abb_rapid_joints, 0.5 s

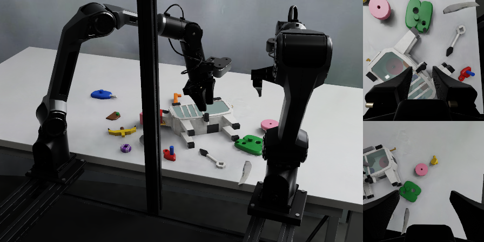R joints 15 62 -41 -1 45 0, 249 -261 181, 47 6 -88, 14 -99 0, 100. L joints -45 112 -88 -7 58 54, 263 -52 111, -6 -27 -96, -97 23 -1, 38. Camera -943 -322 740, 84 24 -49, 27 -96 0
T_ROB_R: MoveAbsJ [15.4,62.5,-40.5,-0.7,45.3,0.2], vmax, fine, tool0;
T_ROB_R: g_MoveTo 99.8;
T_ROB_L: MoveAbsJ [-45.2,112.3,-88.0,-7.1,58.0,54.5], vmax, fine, tool0;
T_ROB_L: g_MoveTo 38.2;

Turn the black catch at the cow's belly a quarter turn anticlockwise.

T_ROB_L: MoveAbsJ [-45.3,113.1,-85.9,-7.4,55.2,55.0], vmax, fine, tool0;
T_ROB_L: g_MoveTo 38.4;
